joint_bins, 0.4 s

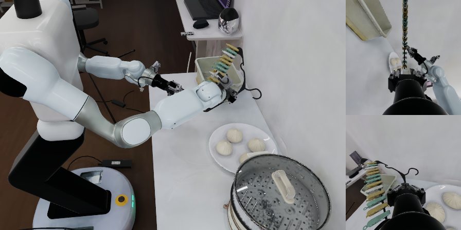R joints -9 80 -22 53 64 -30 1, 760 82 188, 64 59 -49, 47 -81 -35, 6. L joints 70 -68 -17 -105 -90 18 -9, 533 69 188, 82 -53 -24, 2 -39 92, 43. Camera 357 -862 974, 8 72 -69, 99 -11 0

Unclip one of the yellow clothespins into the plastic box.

128 128 128 128 128 128 128 0 116 122 133 141 131 127 129 73
